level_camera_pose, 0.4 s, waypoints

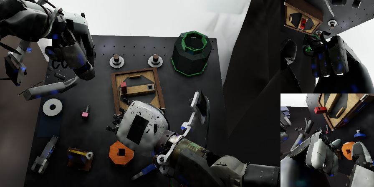R -1 629 225, -32 94 -5, 83 26 -50, 24, tips 40 96 66, 43 46 71, 23 74 2, 36 73 -13, 47 71 -29. L -109 529 333, 72 61 -33, -8 55 83, 23, tips 34 -96 76, 32 -45 78, 25 -73 17, 41 -70 5, 56 -67 -8. Camera 701, 0 89 46, 100 0 0
R500657306468594495583526450024t500500500i500500500m500500500r500500500l500500500 L473632333572561467492555583023t500500500i500500500m500500500r500500500l500500500

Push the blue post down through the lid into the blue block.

R504660297450582474565516426030 L473632333572561467492554583027
